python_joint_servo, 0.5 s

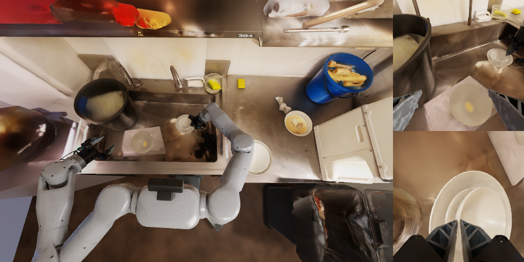R joints -18 -63 -13 -57 -11 -47 34, 465 -32 76, -9 56 -82, 29 81 52, 2. L joints -2 54 6 -127 -62 23 -46, 254 393 332, 74 -33 -58, -41 -91 0, 83. Camera 89 -96 1140, 30 2 -95, 6 -100 0
right.servo_j([-0.317, -1.105, -0.219, -1.000, -0.185, -0.814, 0.599])
right.gripper.move(0.002)
left.servo_j([-0.029, 0.940, 0.099, -2.225, -1.075, 0.408, -0.796])
left.gripper.move(0.083)

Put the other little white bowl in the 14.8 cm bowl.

right.servo_j([-0.306, -1.095, -0.219, -1.024, -0.170, -0.801, 0.618])
right.gripper.move(0.014)
